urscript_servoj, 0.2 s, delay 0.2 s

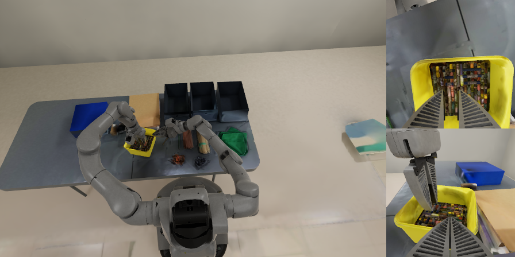R joints -24 -8 -43 -57 11 -15 58, 593 213 130, 8 89 -45, 100 -9 1, 0. L joints -37 47 120 -77 58 -70 -16, 551 298 120, 10 -3 -99, 32 95 0, 24. Camera -184 -6 1325, 56 -3 -83, -7 -100 -1
servoj([-0.4225, -0.1433, -0.7521, -1.0022, 0.1991, -0.2681, 1.0132]) # right
rq_move(255) # right
servoj([-0.6486, 0.8262, 2.0905, -1.3456, 1.0144, -1.2140, -0.2841]) # left
rq_move(203) # left

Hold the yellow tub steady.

servoj([-0.4257, -0.1434, -0.7531, -0.9919, 0.1988, -0.2581, 1.0137]) # right
servoj([-0.6258, 0.8188, 2.0989, -1.3485, 1.0324, -1.1719, -0.2661]) # left
rq_move(200) # left
